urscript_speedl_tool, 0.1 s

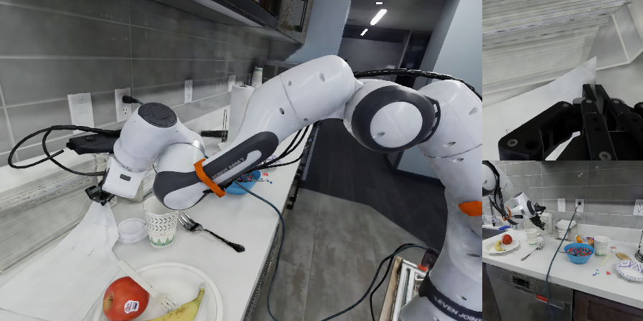R -310 409 575, -51 81 30, 54 3 84, 9. Camera 487, 5 40 92, 99 -13 0

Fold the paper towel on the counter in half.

speedl(in_tool([-0.001, 0.006, 0.004, 0.00, 0.00, 0.00]), a=5)
rq_move(255)
